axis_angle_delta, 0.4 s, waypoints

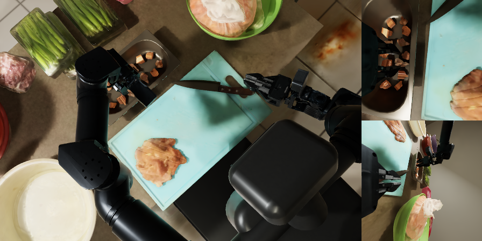R 253 -234 132, 90 32 -28, 32 -95 -6, 9. L 528 52 45, 3 1 -100, -5 100 1, 35. Camera 206 108 1012, 11 -11 -99, -68 -73 0

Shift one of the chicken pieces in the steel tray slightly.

right position: 0.0 0.0 0.0; rotation: -0.13 -0.05 0.99 0.1; gripper: 0.9
left position: 0.6 0.8 -1.2; rotation: -0.12 -0.36 0.93 1.4; gripper: 3.5
